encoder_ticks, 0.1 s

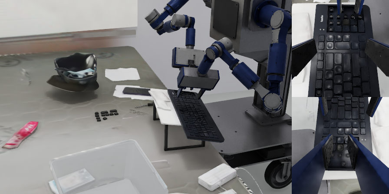R joints -38 94 17 -100 39 81 7, 297 82 183, 24 50 -83, 97 -18 17, 25. L joints -108 -65 134 -130 -52 88 38, 327 153 177, 0 -59 -81, -97 20 -15, 86. Camera 1057 1640 914, -31 -86 -41, -94 34 0
1620,3116,2242,912,2495,2975,2127,25,819,1310,3574,564,1455,3054,2484,86

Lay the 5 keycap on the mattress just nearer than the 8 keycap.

1620,3124,2236,912,2486,2981,2132,25,811,1312,3563,586,1423,3050,2513,86
